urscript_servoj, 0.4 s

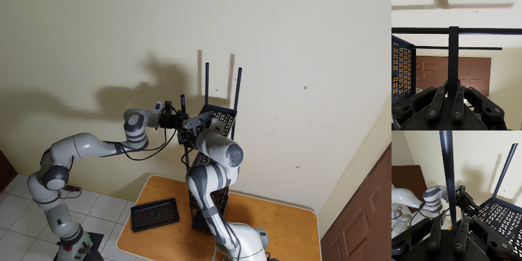R joints 11 -62 16 -114 29 120 -11, 202 -179 845, 72 59 -37, 63 -77 0, 46. L joints -44 2 -13 -86 -86 145 -5, 337 -201 771, -3 -100 0, 0 0 100, 28. Camera -585 -351 1545, 74 12 -66, 15 -99 -1
servoj([0.2002, -1.0908, 0.2727, -1.9854, 0.4985, 2.1016, -0.1837]) # right
rq_move(122) # right
servoj([-0.7736, 0.0419, -0.2230, -1.5008, -1.5013, 2.5230, -0.0834]) # left
rq_move(174) # left

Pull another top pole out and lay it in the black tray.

servoj([0.1994, -1.0900, 0.2719, -1.9846, 0.5013, 2.1010, -0.1863]) # right
rq_move(255) # right
servoj([-0.7706, 0.0270, -0.2237, -1.5606, -1.5692, 2.5226, -0.0041]) # left
rq_move(254) # left
